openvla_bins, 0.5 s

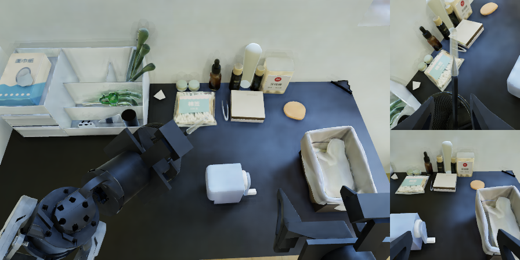R 166 93 383, -5 -60 80, 100 -2 5, 89. L -41 22 457, 49 -37 79, 59 81 1, 38. Camera 533, 1 -50 -86

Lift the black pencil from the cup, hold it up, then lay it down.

112 110 122 136 102 120 224 137 122 141 128 129 128 0
